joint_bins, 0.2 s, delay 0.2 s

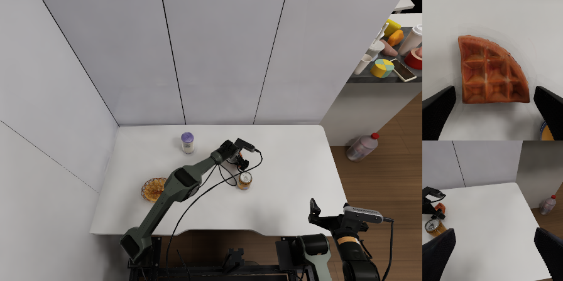R joints 3 0 -34 -13 66 13, 101 -349 316, 88 -13 -46, -15 -99 -1, 100. L joints -45 147 -121 4 51 -11, 412 -79 34, 24 -16 -96, -59 -81 -1, 100. Camera -105 29 1044, 54 1 -84, -1 -100 -1

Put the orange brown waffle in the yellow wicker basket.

128 128 128 128 128 128 255 128 129 127 128 128 129 244
